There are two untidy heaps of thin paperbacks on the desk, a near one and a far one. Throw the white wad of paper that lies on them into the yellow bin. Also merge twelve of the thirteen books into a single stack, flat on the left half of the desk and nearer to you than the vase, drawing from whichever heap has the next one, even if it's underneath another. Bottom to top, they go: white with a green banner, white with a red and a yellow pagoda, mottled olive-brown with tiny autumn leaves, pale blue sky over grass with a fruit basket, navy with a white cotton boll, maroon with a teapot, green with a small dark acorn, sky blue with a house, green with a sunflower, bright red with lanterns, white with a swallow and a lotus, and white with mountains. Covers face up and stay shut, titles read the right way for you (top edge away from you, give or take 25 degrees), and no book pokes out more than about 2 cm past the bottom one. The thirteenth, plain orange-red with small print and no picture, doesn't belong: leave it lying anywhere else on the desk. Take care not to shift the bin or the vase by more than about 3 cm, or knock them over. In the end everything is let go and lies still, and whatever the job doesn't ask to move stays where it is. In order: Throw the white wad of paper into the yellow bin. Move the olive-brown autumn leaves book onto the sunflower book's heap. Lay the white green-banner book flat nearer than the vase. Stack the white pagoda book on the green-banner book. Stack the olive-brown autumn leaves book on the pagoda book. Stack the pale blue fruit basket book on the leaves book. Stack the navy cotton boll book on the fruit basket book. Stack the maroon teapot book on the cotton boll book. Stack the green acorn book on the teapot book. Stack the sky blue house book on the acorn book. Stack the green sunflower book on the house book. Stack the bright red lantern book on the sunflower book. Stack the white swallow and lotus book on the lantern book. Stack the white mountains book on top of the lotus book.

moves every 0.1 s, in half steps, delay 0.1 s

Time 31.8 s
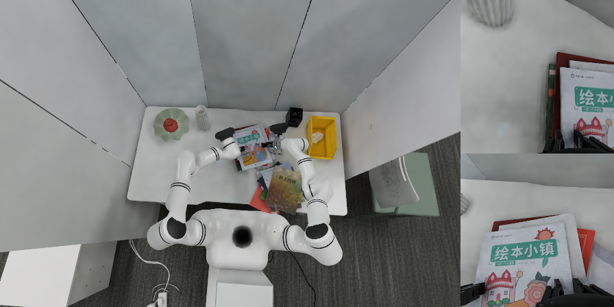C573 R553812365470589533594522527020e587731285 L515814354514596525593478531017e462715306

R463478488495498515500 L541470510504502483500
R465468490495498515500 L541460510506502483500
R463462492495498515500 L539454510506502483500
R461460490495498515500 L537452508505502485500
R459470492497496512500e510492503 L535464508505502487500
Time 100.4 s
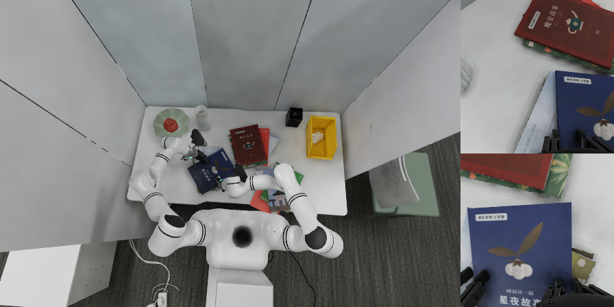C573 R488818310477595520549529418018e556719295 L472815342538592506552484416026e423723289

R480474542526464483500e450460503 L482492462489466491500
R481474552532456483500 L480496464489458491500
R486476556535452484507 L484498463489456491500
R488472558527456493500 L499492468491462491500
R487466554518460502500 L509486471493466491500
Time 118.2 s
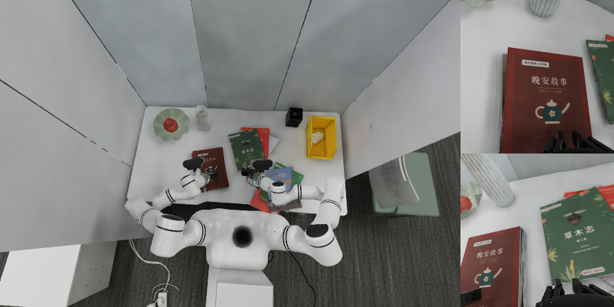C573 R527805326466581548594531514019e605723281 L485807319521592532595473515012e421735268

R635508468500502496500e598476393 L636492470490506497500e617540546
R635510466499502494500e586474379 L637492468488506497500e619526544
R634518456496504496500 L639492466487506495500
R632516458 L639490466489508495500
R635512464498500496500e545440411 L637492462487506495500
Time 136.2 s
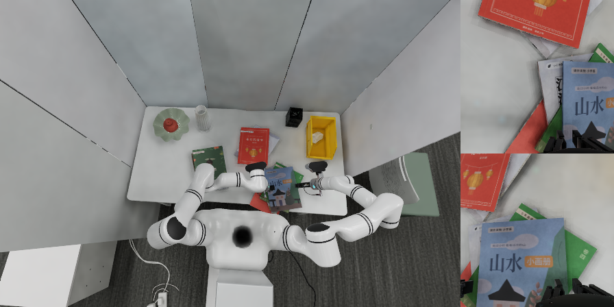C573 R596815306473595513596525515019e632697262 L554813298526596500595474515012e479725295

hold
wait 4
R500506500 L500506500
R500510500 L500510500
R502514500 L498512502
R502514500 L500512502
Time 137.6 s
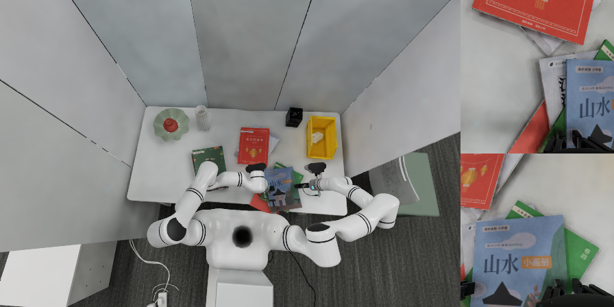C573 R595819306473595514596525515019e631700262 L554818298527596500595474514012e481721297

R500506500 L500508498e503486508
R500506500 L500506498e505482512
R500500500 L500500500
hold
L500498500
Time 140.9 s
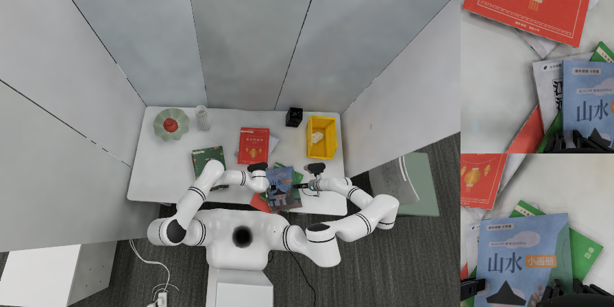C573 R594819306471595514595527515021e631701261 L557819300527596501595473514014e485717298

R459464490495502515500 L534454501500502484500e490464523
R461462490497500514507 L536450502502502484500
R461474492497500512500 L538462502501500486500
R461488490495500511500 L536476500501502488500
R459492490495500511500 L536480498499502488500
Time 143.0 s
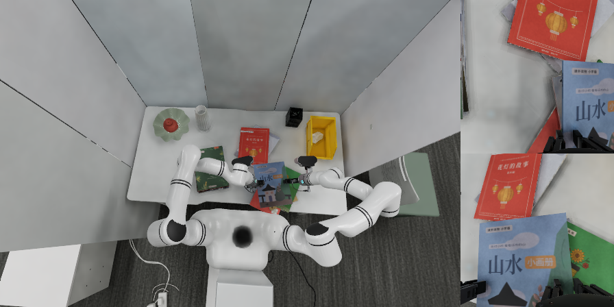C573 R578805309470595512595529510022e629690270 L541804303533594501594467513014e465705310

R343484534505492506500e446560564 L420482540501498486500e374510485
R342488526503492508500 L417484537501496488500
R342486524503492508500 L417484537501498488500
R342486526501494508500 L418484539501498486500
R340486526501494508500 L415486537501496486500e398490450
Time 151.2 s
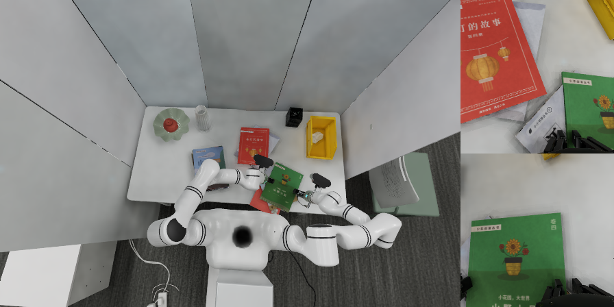C573 R594821297486596523587523456018e632707246 L557820317535592518587475457011e481718299

hold
R500496500
R502494498
R502496498
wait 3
R494500505 L502500496
R489500507 L505500491
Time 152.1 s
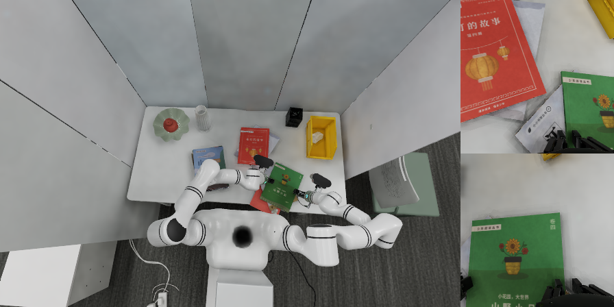C573 R595821296486596523587523456018e633707246 L557820316535592517587475457011e481718299

R485500512 L509500491
R481500512 L513500491500500496500
R479498512502500504500 L517498488
R479496512503500506500 L519496488497500494500
R477494512505500508500 L523492488495500492500
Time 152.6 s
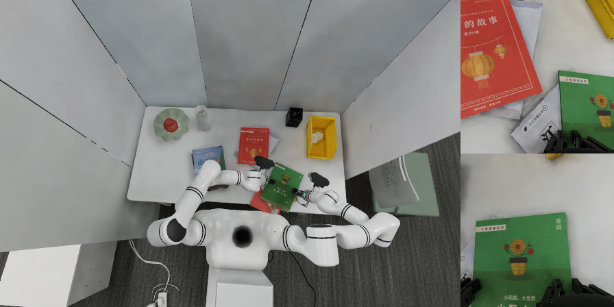C573 R592821298486596523586523455018e632709247 L558820315535592518587475458011e481719299

R472490517505498508500 L528490483495500490500
R468486519507498509500 L532486483495500488500e504490504
R466482522507498511500 L534482480495502488500e503488506
R466472520507498513500 L534470480495504486500
R468464519510500515500 L530462481493502487500
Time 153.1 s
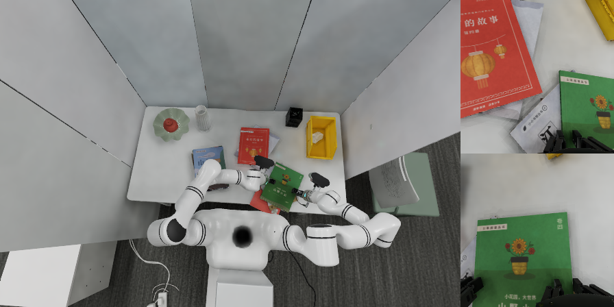C573 R592821297485596523586524455020e632708247 L559820315536592517587473459013e482718299

R466458522509498513500e507482487 L528458483493502487500
R466454522509498513500 L526456483495502488500
R466466522507500511500 L526468481495502488500
R466478522507500509500 L528480483497502490500
R466484524507498509500 L528486483497502492500
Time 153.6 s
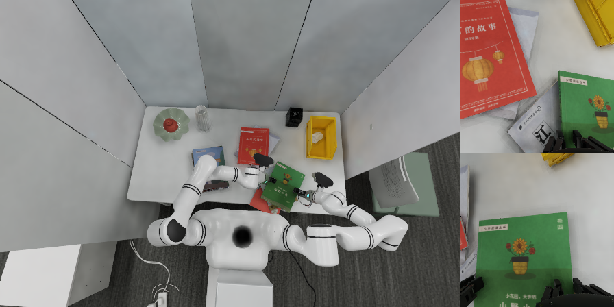C573 R592815297482595524585528455021e634703244 L559813315539591516586470459013e478715303

R468486519507498509500 L528488479495502492500
R468486521507498509500 L528488479495502492500
R468486523507498507500 L528488479495502490500
R468486523507498507500 L528488479497502490500
R468486523507498507500 L528488479497502492500
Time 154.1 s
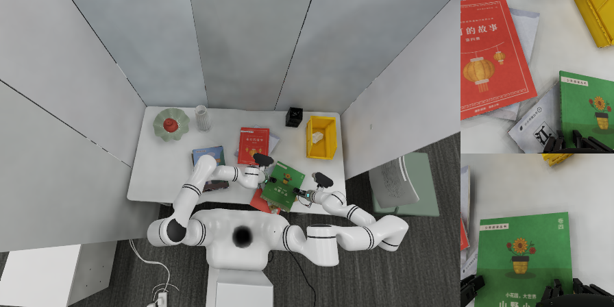C573 R592815297481595524584528454021e634703244 L559813316539591516586470459013e478715303

R466486524507498509500 L528488479497504492500
R466486524507498509500 L528488479495504492500
R466486524507498509500 L528488479495502492500
R468486525509498507500 L528488479495502492500
R468486523509498507500 L528488479497504492500
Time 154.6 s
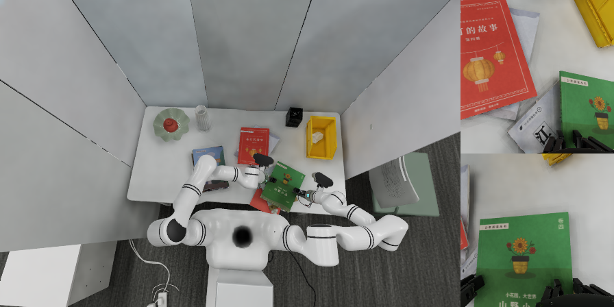C573 R592815297482595524585528454021e634703244 L559813316539591516586470459013e478714303

R462476522507496509500 L522478480495502490500
R456468523507496509500 L518470480495500490500
R447454530507494507500 L507458485497498492500
R439446534507492507500 L499450488497498492500
R426444540509490507500 L483448494497496490500
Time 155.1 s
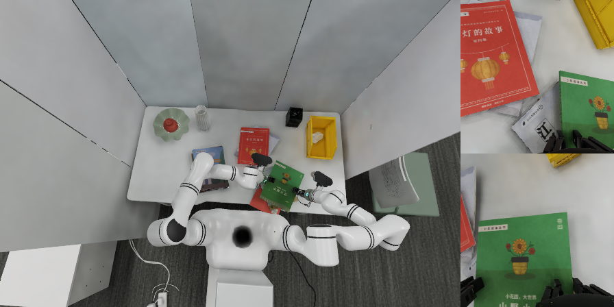C573 R590811298482595524585527455021e634702246 L556809315539591516587470461013e474712305

R412444543509488509500 L471448495497494488500
R392454545509482509500 L450458499499492490500
R378462549507482509500e472554561 L438466504499488490500
R362472550507478509500e457570575 L424480508499486490500
R352480549507478509500 L416486509499486490500e390522481
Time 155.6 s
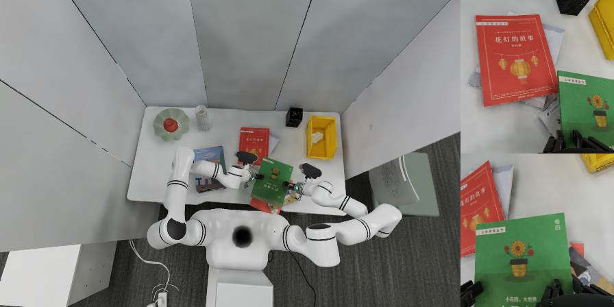C573 R574803305482596523590526464021e630707257 L539802318539590521590468470013e457709308

R348482548505478510500 L412490509499486490500e386526469
R350482550505476510500 L414490509497484490500
R350482546505476510500e412548583 L416488509499484490500
R351484539505478508500e405544574 L419486510499484488500e398504446
R351486535503478510500 L420488508499486488500e401502436
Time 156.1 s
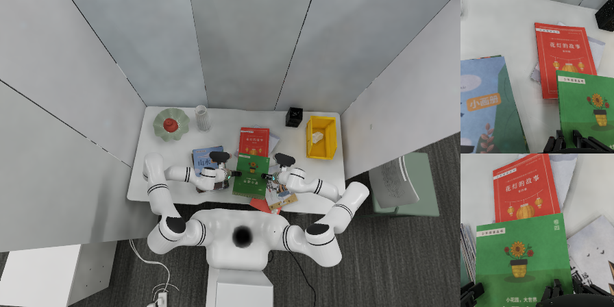C573 R551803314480596521594525477021e616718276 L513802321537589526593467482013e432711302

R351484537503476510500 L421488510501484488500
R351484533503478508500 L423488512501484488500
R350484531503478508500e388510546 L421488514501484488500
R352486527501476510500e387508536 L423488514501486488500e437474432
R353490521499478508500 L427490514503486490500e447476433
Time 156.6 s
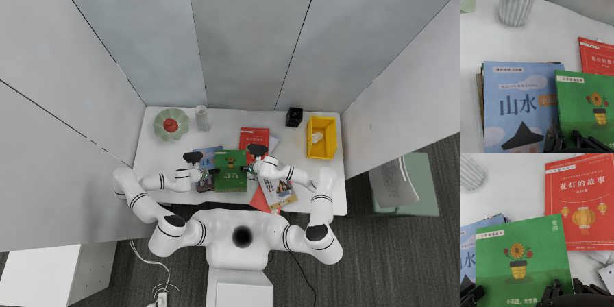C573 R521803326478596518597523494021e589722292 L483803325534588532593464498013e409707285

R361488518501480508500 L433494515501484490500
R369488513501482510500 L441494516503488490500
R386494510499484510500 L459494514503490490500e478482466
R398498504499486510500 L471496513503492490500
R419504498501490510500 L491502511503496490500
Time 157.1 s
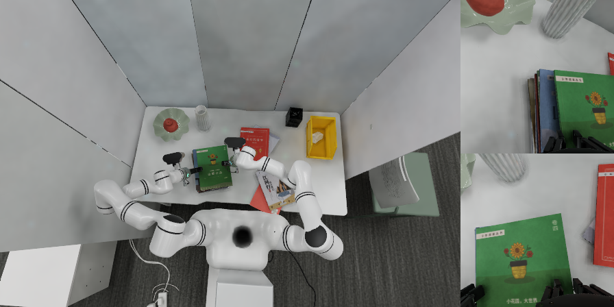C573 R501804333477596515597522506021e567719297 L464805327532588536593463508013e400701274

R433508493501492510500 L505506510503498492500
R451512491499496508500e476490500 L523506508503500492500
R461512488499498508500e484490502 L531508507503502490500
R465500492499498510500 L535498506503504490500
R465492494499498510500 L537490506503502490500
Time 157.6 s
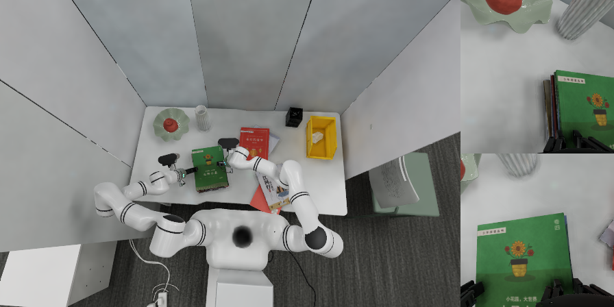C573 R494809333477596515597522510021e559717297 L457810328530588537592463512013e400702272

R465490494499498510500 L537486508503502492500e502510498
R465488494499498510500 L535484508503502492500
R465488492499498510500 L535484506503502490500
R465488492499498510500 L537484506503504490500
R465488492499498510500 L535484506503504490500
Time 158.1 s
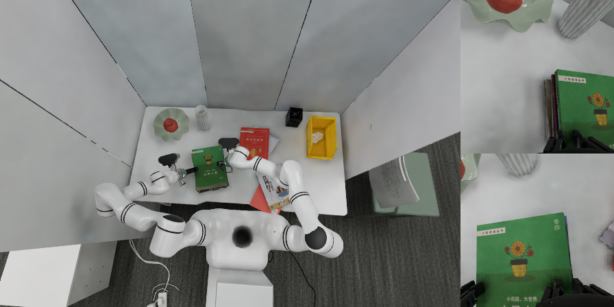C573 R495809334477596515597522510021e559717297 L457810328530588537592463512013e400703272

R465488492499498510500 L535484508505502491500
R465488492501498510500 L535482508505502491500
R465488492501498510500 L537484506503504490500
R465488494499498508500 L537484506503504490500
R465488494499498508500 L537482510505502489500
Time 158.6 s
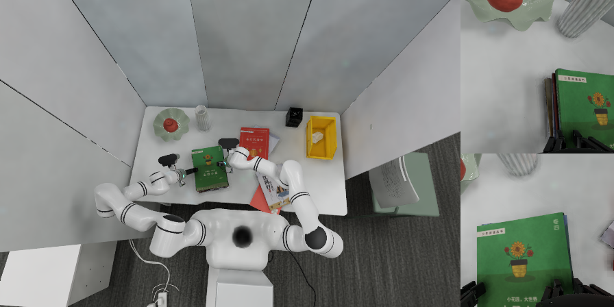C573 R494809334477596515597522510021e559717297 L457811328530588537592463512013e400703271

R465490492499498510500 L535482510505502491500
R467492487499498510500 L537484506503504492500
R479492492499498510500 L524486504503504490500
R492490497501498508500 L510488503503502490500
R502490502501498508500 L498490504503502492500
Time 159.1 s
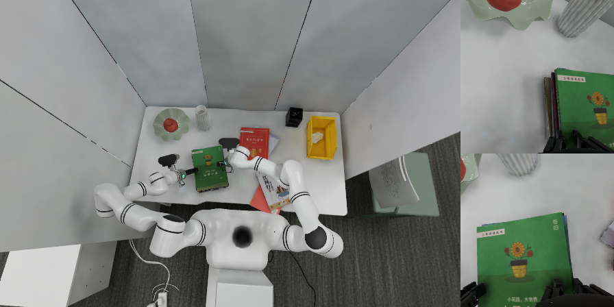C573 R494809333476596514597523510021e560717297 L457811327532587537592462512013e399702271

R513494505 L486496503504502496500
R521478510 L493474509
R525460511e530470519 L499454508
R555464529504508496500e548470519 L544458536506504501500
R589476547509512493500 L577474562509506505500
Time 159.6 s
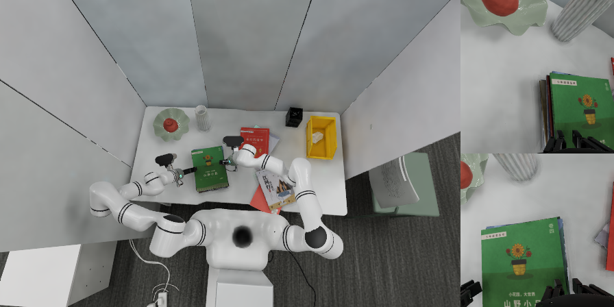C573 R498803335472595514596527510019e569715299 L457805329534586538591459510012e399698273

R614496557509514491500 L612486569508508503500
R621506558509514491500 L620494570508510503500e560582558
R620512556509514493500 L622496572508510503500e575580561
R616516554509514493500 L624498568506508501500
R618520554509516491500 L624496570508510503500
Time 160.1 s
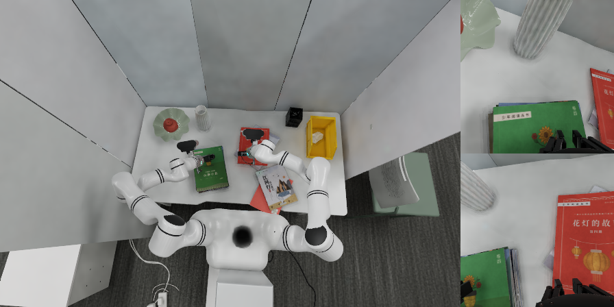C573 R525803347480595524598520501019e584714299 L482803346532585542593463502012e412712285

R616522554509514493500e544520477 L624492574510510503500
R616526552507514493500e538524474 L624500570510510503500e612536553
R616532548507516493500 L622510568508510503500e621534540
R584528536505512493500 L599542544504506502500
R559524528504508496500 L577562528504506500500
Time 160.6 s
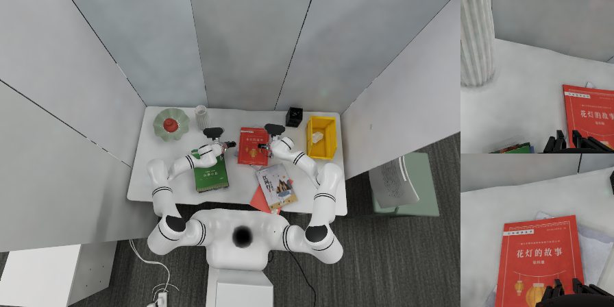C573 R550809359489594532599515491019e594717294 L506805364531583546595468493012e436720299

R528516515 L543558512
R513512505 L530538503
R500506500 L516516502
L510504499
L506496501
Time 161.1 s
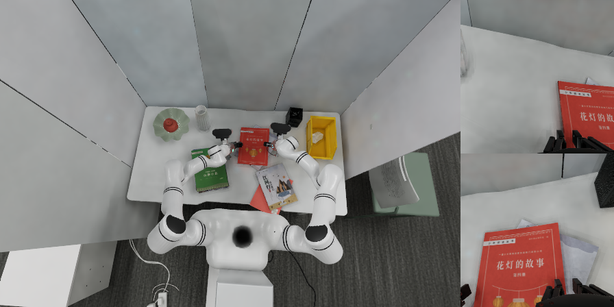C573 R559812363492594534598513488019e594718293 L516816368532583546595469491012e450725299

L504496502
L502496502
L502498504
L500498504
L502498502
